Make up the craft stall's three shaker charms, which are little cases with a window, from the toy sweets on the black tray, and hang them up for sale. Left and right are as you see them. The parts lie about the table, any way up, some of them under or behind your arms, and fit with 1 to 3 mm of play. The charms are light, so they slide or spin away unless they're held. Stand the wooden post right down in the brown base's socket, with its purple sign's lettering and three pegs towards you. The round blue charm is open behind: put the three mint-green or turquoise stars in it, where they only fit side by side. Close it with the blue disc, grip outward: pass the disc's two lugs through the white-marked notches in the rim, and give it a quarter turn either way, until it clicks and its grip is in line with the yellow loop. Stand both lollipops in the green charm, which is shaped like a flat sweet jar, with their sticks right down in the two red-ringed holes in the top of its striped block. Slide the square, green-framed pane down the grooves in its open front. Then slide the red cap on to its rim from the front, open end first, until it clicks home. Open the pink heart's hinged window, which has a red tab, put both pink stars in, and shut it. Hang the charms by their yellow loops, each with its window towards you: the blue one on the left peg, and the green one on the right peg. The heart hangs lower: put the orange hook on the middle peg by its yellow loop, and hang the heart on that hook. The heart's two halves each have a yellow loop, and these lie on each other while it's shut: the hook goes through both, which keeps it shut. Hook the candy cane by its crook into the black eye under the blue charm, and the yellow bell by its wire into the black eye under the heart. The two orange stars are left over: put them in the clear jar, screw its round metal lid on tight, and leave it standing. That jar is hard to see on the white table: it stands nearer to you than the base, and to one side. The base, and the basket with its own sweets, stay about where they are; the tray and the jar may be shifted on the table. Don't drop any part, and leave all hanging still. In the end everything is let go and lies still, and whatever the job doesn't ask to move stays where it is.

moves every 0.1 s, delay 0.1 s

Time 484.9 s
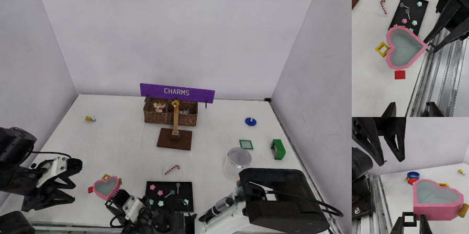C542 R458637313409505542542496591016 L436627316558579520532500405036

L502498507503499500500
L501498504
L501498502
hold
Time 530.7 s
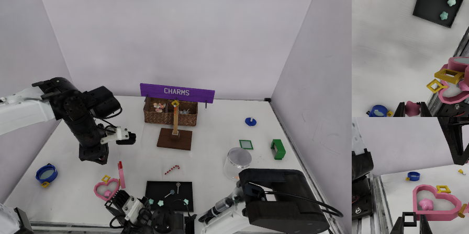C542 R458637313409505542542496591016 L448625339509599507525504403016

L490498471498521506500
L492501475498518505500
L493501476498518506500
L495501479498516505500
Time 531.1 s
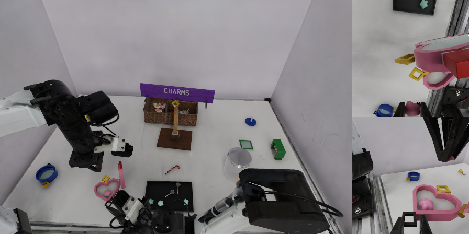C542 R458637313409505542542496591016 L448624333507600504508504400016

L497501479498517505500
L497501484499512504500
L497500487499511504500
L498500489499510504500
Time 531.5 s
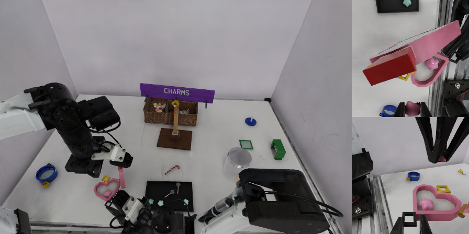C542 R458637313409505542542496591016 L449624329505600502496502400016

L500500489499510504500
L501499489500511504500
L503499490500511504500
L502499493500509503500
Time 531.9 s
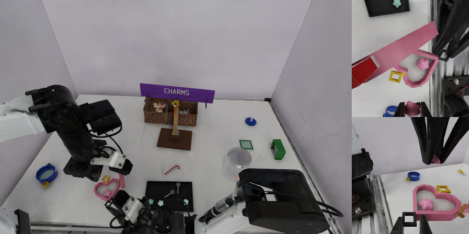C542 R458637313409505542542496591016 L450624325504600501484501401016

L501499496500506503500
L500499499500503502500
hold
hold
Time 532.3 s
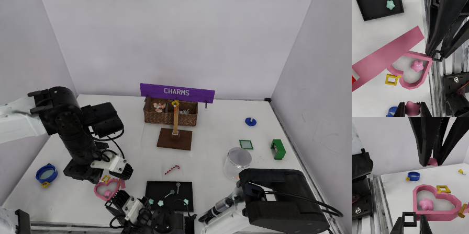C542 R458637313409505542542496591016 L450624325503600500481501402016

L500498499
hold
hold
hold
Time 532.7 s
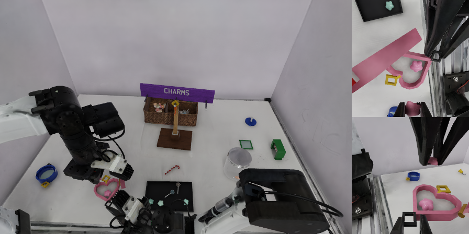C542 R458637313409505542542496591016 L450624324502600500479500402016

hold
hold
hold
hold
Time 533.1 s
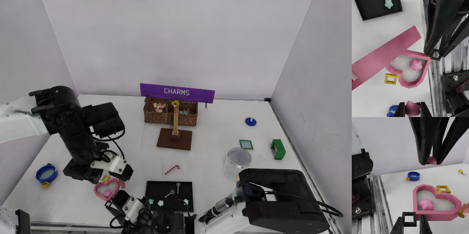C542 R458637313409505542542496591016 L450624324501600500479500402016

L500510501
L500517501
L500521501
L500524500
L501522501
L501519501
